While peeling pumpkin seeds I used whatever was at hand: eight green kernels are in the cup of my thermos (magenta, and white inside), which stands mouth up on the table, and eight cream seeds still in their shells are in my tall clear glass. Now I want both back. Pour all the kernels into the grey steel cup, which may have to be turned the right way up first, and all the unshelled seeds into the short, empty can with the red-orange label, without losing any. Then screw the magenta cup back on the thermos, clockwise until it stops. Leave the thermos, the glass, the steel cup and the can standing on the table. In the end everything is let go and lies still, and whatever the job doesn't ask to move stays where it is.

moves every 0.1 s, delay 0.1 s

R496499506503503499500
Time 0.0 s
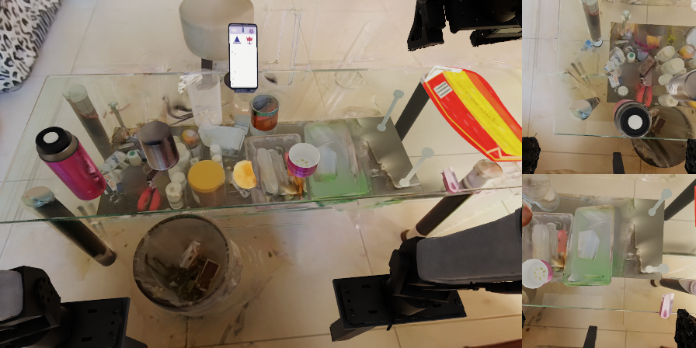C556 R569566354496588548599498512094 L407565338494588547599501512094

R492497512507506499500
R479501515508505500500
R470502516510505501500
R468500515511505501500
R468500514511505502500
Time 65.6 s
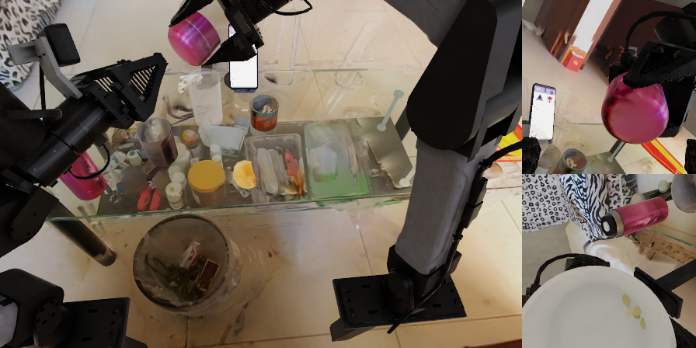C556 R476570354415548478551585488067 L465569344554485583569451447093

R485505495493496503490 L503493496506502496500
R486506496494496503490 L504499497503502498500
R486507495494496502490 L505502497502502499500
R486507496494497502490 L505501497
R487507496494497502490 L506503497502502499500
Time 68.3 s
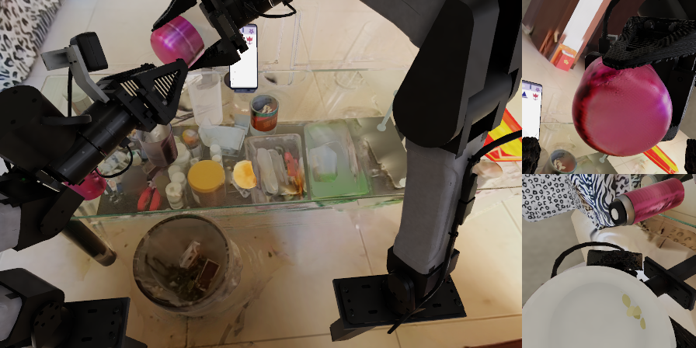C556 R471571352415544472550586485067 L472573348557484581566450444093

L504482514504497499500
L503483512504497499500
L502483512504497499500
L503484512504497499500
L503485512504497499500
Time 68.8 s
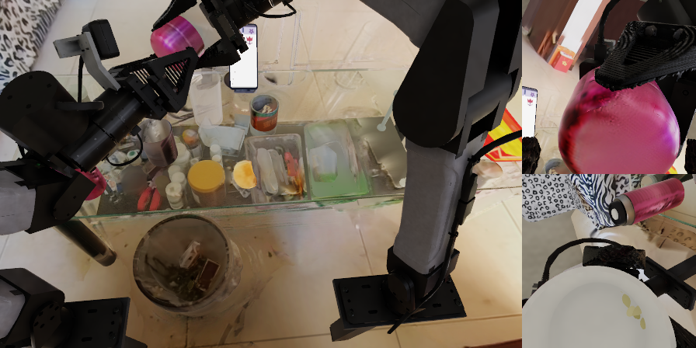C556 R471571352415544472550586485067 L475572352557484581566450444093

L504486510503498500500
L504486510
L502486508503498500500
L500489507
L499490506
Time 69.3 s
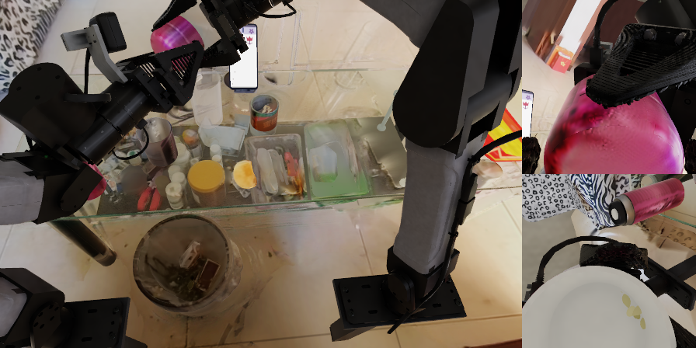C556 R471571352415544472550586485067 L476571353557483580565450443093

L499490506
L499490506
L499490506
L499493505
L499498504
L499501502
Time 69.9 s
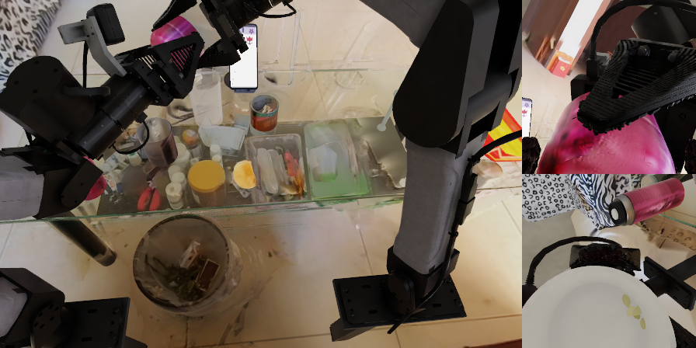C556 R471571352415544472550586485067 L476568354556481581566451443093

hold
hold
hold
hold
hold
L500501500499501500460
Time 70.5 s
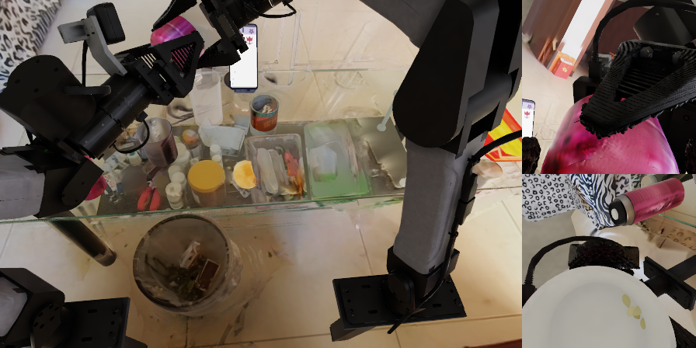C556 R471571352415544472550586485067 L476568355555481581566451443093

L500501500499501500460
L500501500499501500460
L500501500499501500460
L501501499499501500460
L501501499499501500460
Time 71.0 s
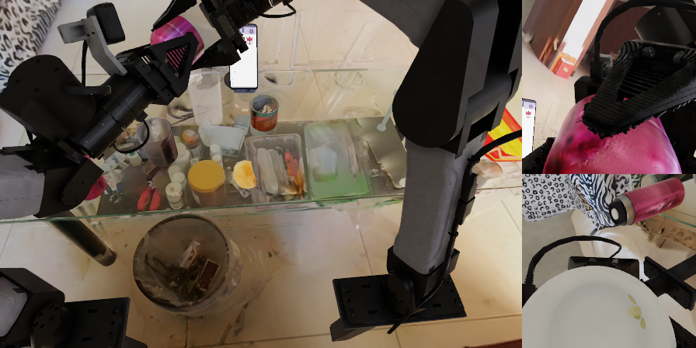C556 R471571352415544472549586485067 L476568355555481581567451444067

R500501500500501500528
R500501500500501500528
R500501500500500500523
L501496498
L500494498
